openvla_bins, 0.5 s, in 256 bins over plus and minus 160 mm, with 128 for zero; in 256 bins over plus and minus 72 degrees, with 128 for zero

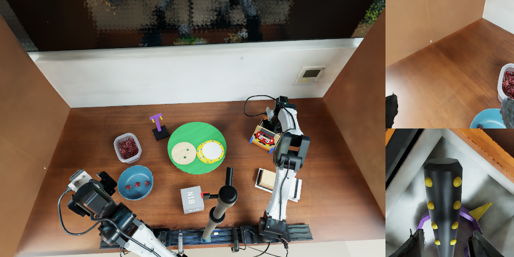R 413 20 1135, 1 43 90, 100 -5 1, 35. L -351 192 688, -70 -21 69, 61 -67 42, 90. Camera 1012, -2 -55 -83

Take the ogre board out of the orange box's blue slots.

121 95 88 135 131 132 95 128 128 128 128 128 128 243
